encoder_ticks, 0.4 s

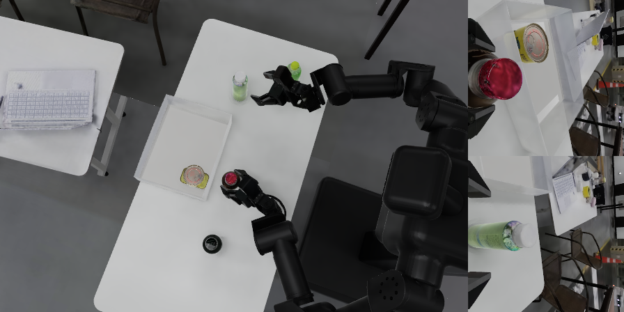R joints -2 -41 14 -113 -60 31 -42, 531 -309 170, 86 -14 -50, -16 -99 -1, 88. L joints -29 32 -64 -96 56 17 35, 518 26 91, 81 -31 -50, -36 -93 0, 66. Camera 410 282 1540, 8 -23 -97, -94 -33 0
2027,1587,2211,767,1370,2406,1567,88,1715,2415,1324,956,2687,2241,2448,66

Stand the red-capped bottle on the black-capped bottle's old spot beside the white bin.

2027,1587,2211,767,1370,2406,1567,88,1721,2398,1316,983,2674,2227,2441,32
